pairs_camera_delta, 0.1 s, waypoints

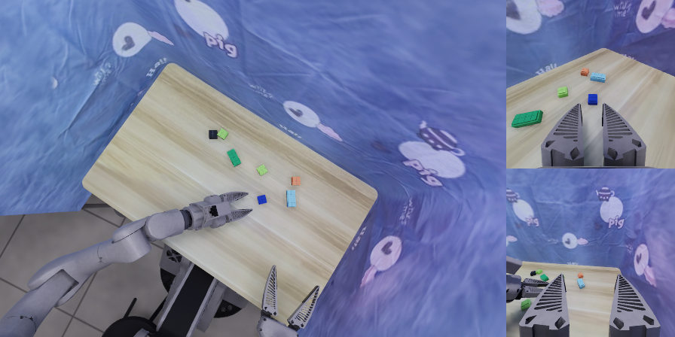R 115 304 726, 39 -81 45, 91 42 -3, 119. L -25 121 935, 70 -10 71, 27 96 -12, 49. Camera 1012, 0 -13 -99

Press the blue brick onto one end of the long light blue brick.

L: position x=+7 y=-1 z=+4 rotation rx=-0.1 ry=-0.4 rz=+1.7 grip=-1
